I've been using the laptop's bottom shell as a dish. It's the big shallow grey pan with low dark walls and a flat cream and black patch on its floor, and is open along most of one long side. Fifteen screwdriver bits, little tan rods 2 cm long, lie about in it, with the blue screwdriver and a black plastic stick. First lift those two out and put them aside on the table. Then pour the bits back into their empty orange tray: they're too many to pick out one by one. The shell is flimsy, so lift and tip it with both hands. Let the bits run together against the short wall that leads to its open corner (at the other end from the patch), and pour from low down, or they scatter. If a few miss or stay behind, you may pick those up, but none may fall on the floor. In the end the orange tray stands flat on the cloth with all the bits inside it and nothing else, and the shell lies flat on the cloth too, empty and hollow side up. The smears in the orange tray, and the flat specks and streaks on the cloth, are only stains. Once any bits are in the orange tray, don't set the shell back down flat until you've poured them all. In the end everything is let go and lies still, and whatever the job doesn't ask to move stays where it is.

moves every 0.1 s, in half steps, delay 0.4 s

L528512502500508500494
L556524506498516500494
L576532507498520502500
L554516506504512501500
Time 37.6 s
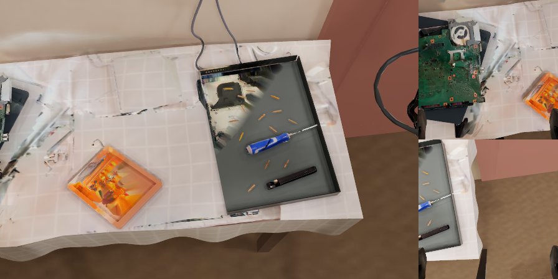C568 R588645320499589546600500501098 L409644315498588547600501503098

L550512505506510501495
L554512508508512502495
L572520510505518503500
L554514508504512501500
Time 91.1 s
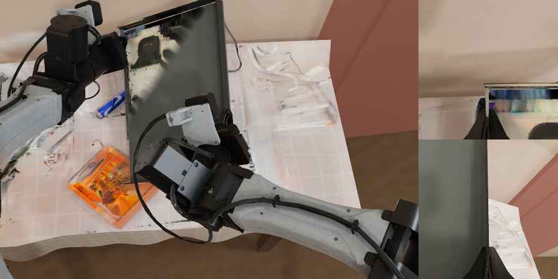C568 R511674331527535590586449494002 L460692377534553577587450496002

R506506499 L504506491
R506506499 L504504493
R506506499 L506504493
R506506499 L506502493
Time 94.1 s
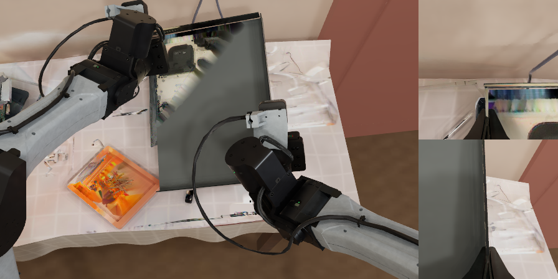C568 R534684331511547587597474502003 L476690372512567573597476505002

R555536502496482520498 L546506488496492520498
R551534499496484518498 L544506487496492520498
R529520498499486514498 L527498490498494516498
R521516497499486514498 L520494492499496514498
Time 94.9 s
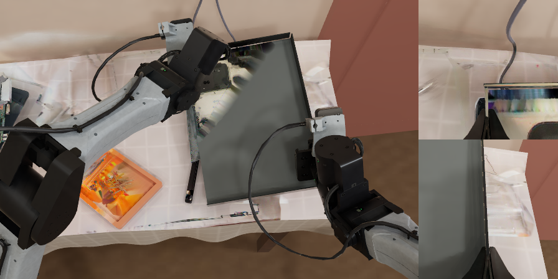C568 R554697332497556583598487512003 L492699367497574568598490516002

R511504496504492511498 L516486500502500511498
R509504496504492511498 L514486501502500511498
R509504496504492511498 L514486501502500511498
R507506495504492511498 L514490501502500511498
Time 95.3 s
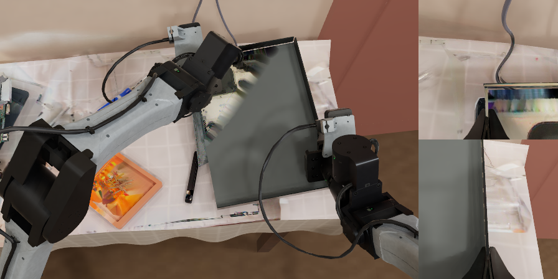C568 R558700332493558581598491515003 L495700365493575566598493518002

R503502495504492511498 L508488502502500509498
R497500495504494509498 L503488503502500509498
R493496496504494509498 L501484506505502507498
R493494496505494507498 L500484508505502507498
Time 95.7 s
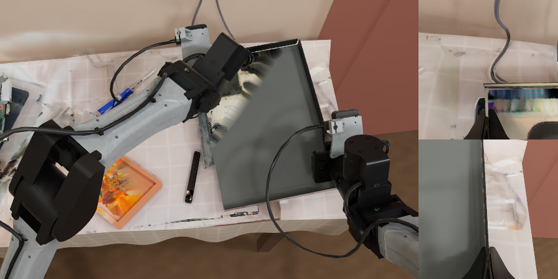C568 R561701332491558581598493516003 L497700364491575565598495520002

R493494496505494507498 L500484508505502507498
R493494496505494507498 L500484508505502507498
R493494496505494507498 L500484508505502507498
R493494496505494507498 L500484508505502507498
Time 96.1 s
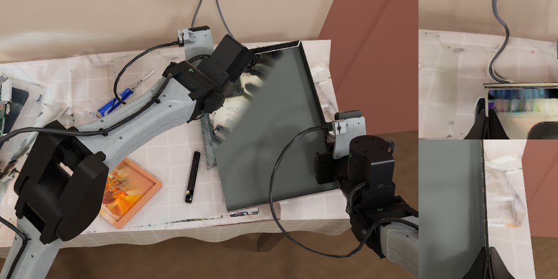C568 R561702332490559580598494517003 L498701364490575565598496520002

R493494496505496507498 L500484508505502507498
R492494498505496507498 L500486508505502507498
R492494498505496505498 L498488508503502505498
R490494498503496503498 L498492508
R490494500503496503498 L498494508
R492494500503496503498 L498494510
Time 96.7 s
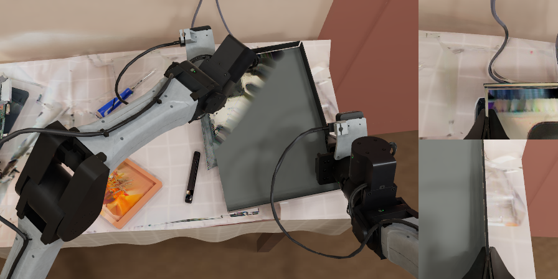C568 R562702332489558580598495517003 L498700364489575565598497520002

R492492500503496503498 L496494509
R490492500503496503498 L496494507
R490492500503496503498 L496494507
R492494500503496503498 L496494507
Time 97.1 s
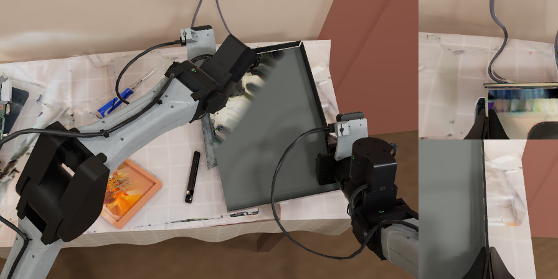C568 R562702331489558581598496517003 L498700364488575565598498520002

R492494500503496503498 L496494507
R490492500503496503498 L496494507
R490492500503496503498 L496494507
R490492500503496503498 L496494507
R492494500503496503498 L496496507
R492494498503496503498 L496496507
R492494498 L497500505
R492496498 L497502503
R492496498 L497502503
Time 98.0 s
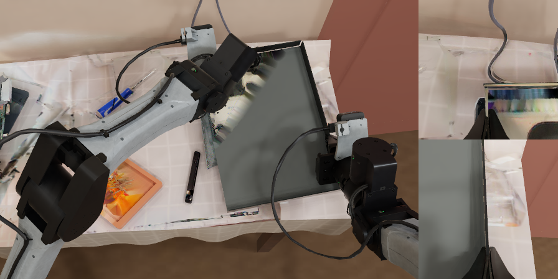C568 R562702332489558581599496517003 L499699364488574566598498520002

R492496498 L495502503
R494514499498494502498 L497526503496500501498
R494532499494494501498 L497546503493500503498
R494532501494494501498 L497548503494500501498
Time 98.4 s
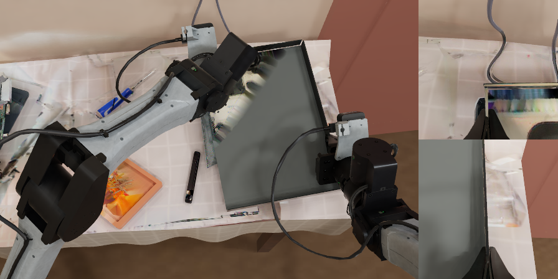C568 R562702332488557581599497516002 L499699364489574566598498519002

R494534499494496501498 L497554503492500500498
R496530501496496499498 L498548502492498500498
R494530501496496499499 L496546501494498501498
R496520501 L496536501494498501498
R496514501498494500499 L496530501
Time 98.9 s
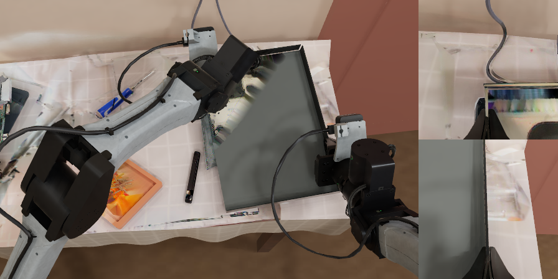C568 R562706331488560579599498517002 L499703364489576564598499519002

R495512503 L496526501
R495514503 L494528501496498501498
R493514503498496500499 L494528501
R494514501 L494530499
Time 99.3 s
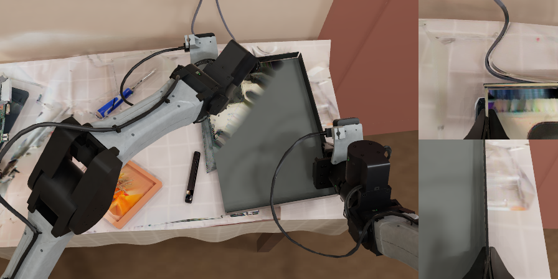C568 R562710331488562577599499516002 L499708364488578562598500518002

R494514501 L494530499
R494514501 L494528499
R496510501 L494526499
R496512499 L493526496
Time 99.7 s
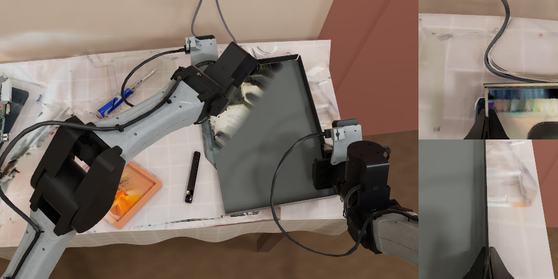C568 R562712331487563577599499517002 L499711364488578561598500518002

R495512497 L493526494
R495512495 L494526492494498501498
R495512495496496499499 L494526492494498501498
R495512495496496499499 L494528492494498501498
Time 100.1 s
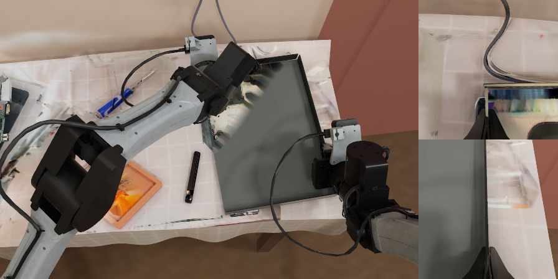C568 R562713332487562577599499517002 L499711365489578562598500518002

R495512495496496499499 L494526492494498501498
R495512495496496499499 L494526492494498501498
R495512495496496499499 L494526492494498501498
R495512495496496499499 L494526492494498501498
R495512495496496499499 L494526492494498501498
R495512495496496499499 L494526492494498501498
R495512495 L494524492495498503498
R495510495 L494518490
R495508495 L494514490
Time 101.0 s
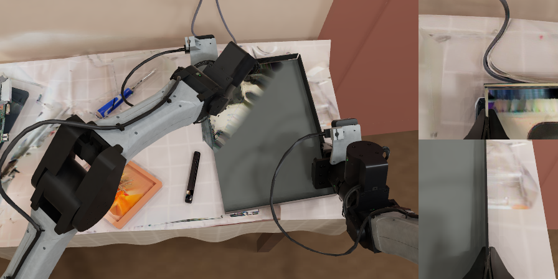C568 R562713332487562578599499517002 L499711365489578562598500518002

R497508495 L494512492
R497508495 L494512492
R495508495 L494512492
R495508495 L494512492
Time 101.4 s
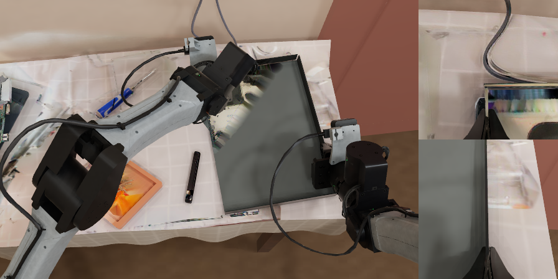C568 R562713332487562577598499518002 L499713365489579561598499518002

R495508495 L494512492
R497508495 L494512492
R497508495 L495512493
R497508495 L495512493
R497508495 L495510493
R497508495 L497510495
R497508495 L497508495
R497508495 L497508495
R497508495 L497508495
R497506495 L497508495
R497508495496498499534 L497508495500498502534
R497508495496498499534 L497506495500498502534
R497506495496498501523 L498502500500498500522
R499506496 L496498507
R497506495 L492498510
R497506495 L492498510
R498470491 L492462506
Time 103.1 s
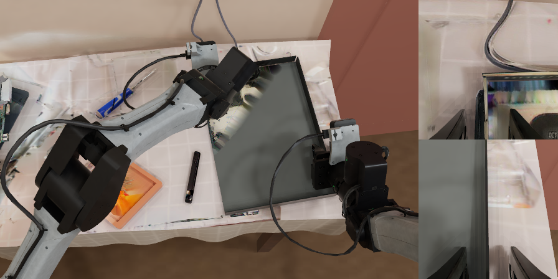C568 R562714332487562577598498518035 L499715363487579559598502518035

R496434489 L491424502
R499400487 L492388498
R501390486493500503500 L492356498506498493500
R514422472474502498511 L482356482507504489505
R526454459458504495511 L467362466505510485505
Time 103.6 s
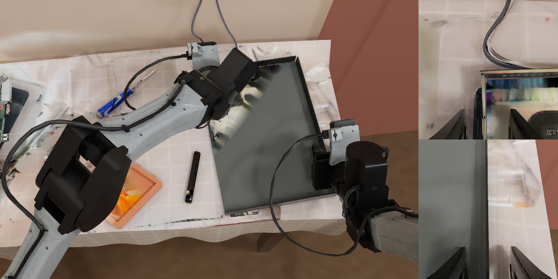C568 R562712331487562577598498519035 L499714363487580559598504517035

R532476456452504495506 L460382458505512485500
R534486450450504495512 L457408455503514484505
R534488448449502497512 L457434455501516486505
R532484450451502499507 L456448451499518485500
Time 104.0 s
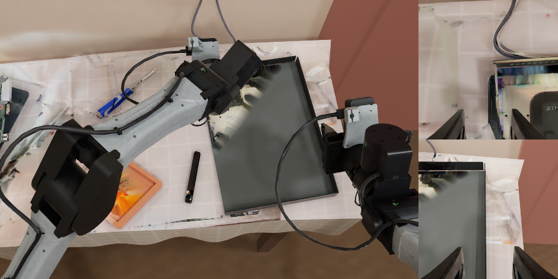C568 R562690334487557581598497517043 L497706358484582555598509515038

R531480452451502499513 L457444455502518482506
R529482451449502499512 L458436460504518480506
R528480449451500499507 L459434462507518479500
R517492453461500501500 L460436460507518479505
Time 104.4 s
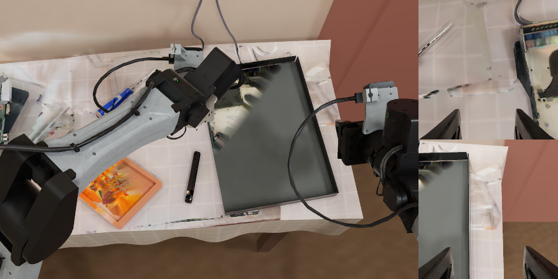C568 R569683332493570571599496513056 L489699346488585550599511505044

R504506454470498504500 L461442456504520480505
R493516457478496505500 L459446456504520482500
R491512467482498506500 L459450454502520482505
R491506475488498508500 L458454452502518484505
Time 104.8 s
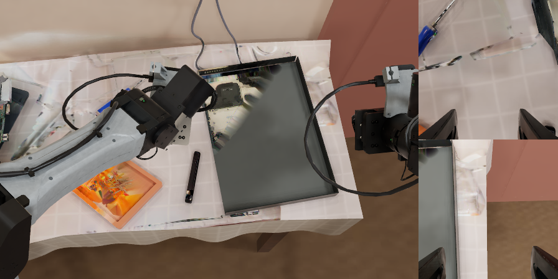C568 R576676331498581559599495511068 L480697334493589545599511493050

R492504480490500506500 L456456449499518485500
R492500482492500506500 L455460445499520485506
R492500482492500506500 L453462442499520487506
R492500482492500506500 L455466443499518487500
